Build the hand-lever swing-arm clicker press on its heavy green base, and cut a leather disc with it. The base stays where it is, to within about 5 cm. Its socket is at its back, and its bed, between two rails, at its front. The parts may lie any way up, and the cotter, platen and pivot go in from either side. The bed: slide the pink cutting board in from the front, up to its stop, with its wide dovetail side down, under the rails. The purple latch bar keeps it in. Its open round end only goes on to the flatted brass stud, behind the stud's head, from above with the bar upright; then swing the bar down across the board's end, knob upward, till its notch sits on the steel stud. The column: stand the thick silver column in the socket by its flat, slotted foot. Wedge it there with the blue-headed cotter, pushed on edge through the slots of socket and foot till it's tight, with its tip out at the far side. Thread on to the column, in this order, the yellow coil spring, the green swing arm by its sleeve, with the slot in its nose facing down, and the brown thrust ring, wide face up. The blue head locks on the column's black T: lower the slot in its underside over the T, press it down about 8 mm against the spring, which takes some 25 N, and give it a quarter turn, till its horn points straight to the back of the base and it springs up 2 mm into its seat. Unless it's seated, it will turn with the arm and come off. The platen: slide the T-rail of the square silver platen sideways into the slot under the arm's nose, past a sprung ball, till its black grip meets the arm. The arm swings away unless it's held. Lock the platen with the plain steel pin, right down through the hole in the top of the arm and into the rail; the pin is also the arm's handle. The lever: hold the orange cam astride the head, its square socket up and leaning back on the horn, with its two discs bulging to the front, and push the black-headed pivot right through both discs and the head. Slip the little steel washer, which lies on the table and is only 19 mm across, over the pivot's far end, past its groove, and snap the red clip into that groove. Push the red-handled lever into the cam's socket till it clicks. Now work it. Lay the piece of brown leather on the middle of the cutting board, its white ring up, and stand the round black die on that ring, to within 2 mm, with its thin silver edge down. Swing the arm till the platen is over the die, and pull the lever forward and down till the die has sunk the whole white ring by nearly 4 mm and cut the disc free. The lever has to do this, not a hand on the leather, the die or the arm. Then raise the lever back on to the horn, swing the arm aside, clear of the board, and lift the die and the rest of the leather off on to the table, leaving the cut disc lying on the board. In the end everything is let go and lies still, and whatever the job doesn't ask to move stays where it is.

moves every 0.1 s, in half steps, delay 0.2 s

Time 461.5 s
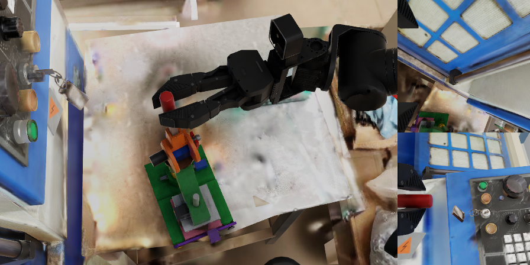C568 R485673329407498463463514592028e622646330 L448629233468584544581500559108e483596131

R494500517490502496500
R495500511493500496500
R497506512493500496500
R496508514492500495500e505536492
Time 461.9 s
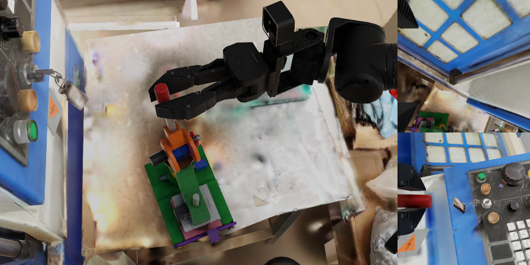C568 R484673332407499463464521591028e623650329 L448629233468584544581500559108e483596131

R494502513490500496500e503534492
R498496511
R500498504
R500508500
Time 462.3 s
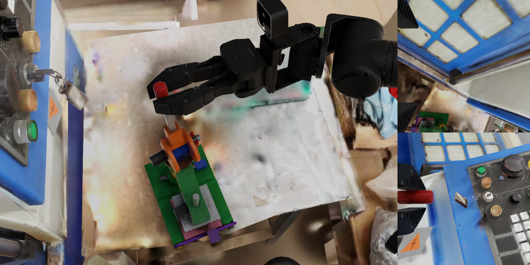C568 R483674335407499463464527589028e623654328 L448629233468584544581500559108e483596131

R500508500
R500508500
R503508499
R503508499
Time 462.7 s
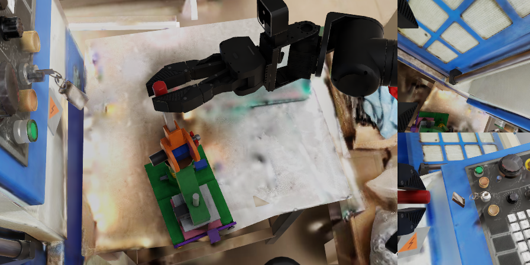C568 R483673335407498463464527589028e623655328 L448629233468584544581500559108e483596131

R501510498
R501506498
R501506498
R500506500
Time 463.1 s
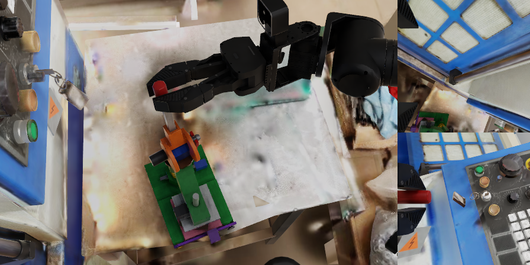C568 R483674335407499463464527589028e623654328 L448629233468584544581500559108e483596131

R500506500
R501506498
R501506498
R501508498
R501506498
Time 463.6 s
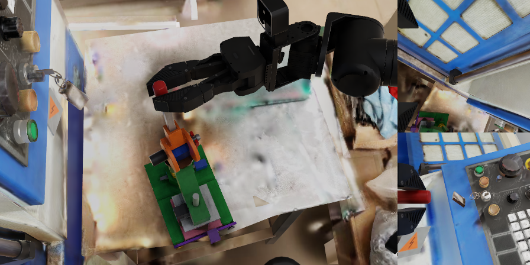C568 R483674335407499463464527589028e623654328 L448629233468584544581500559108e483596131

R501506498
R499504497501500498517
R500502496501500498517
R529502506500500500513
R557504519498500499505
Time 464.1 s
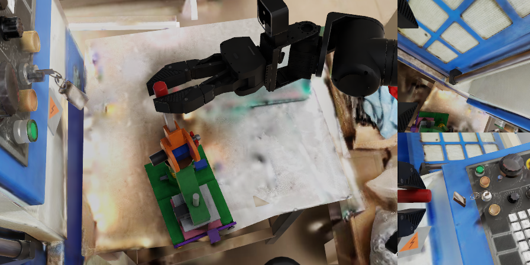C568 R483674334407499463464526589039e622649329 L448629233468584544581500559108e483596131

R553534514499500490500
R553546514502502489500
R555546513504500493500
R547544515504500493500
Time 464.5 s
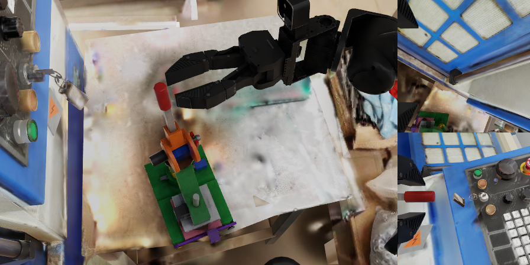C568 R493674337407499463464526590044e620633331 L448629233468584544581500559108e483596131

R532556509505500492490
R523570500509500489491
R523582500509500489493
R516552501504500493500
